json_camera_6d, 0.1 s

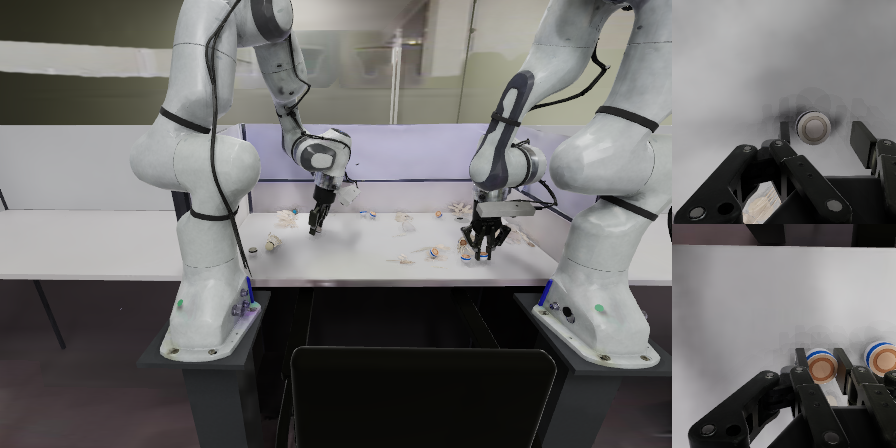R 427 91 964, 5 95 30, -100 5 1, 26. L -70 18 1157, -25 86 45, -33 36 -87, 54. Camera 483, 0 -92 -39
{"right": {"position": [0.427, 0.091, 0.964], "rotation": [0.002, 0.299, -0.954, -0.999, 0.045, 0.012], "gripper": 0.026}, "left": {"position": [-0.070, 0.018, 1.157], "rotation": [0.910, 0.365, -0.199, -0.335, 0.361, -0.870], "gripper": 0.054}}

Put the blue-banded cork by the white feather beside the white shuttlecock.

{"right": {"position": [0.426, 0.093, 0.966], "rotation": [0.006, 0.310, -0.951, -0.999, 0.048, 0.009], "gripper": 0.000}, "left": {"position": [-0.067, 0.023, 1.162], "rotation": [0.910, 0.362, -0.201, -0.335, 0.360, -0.871], "gripper": 0.054}}
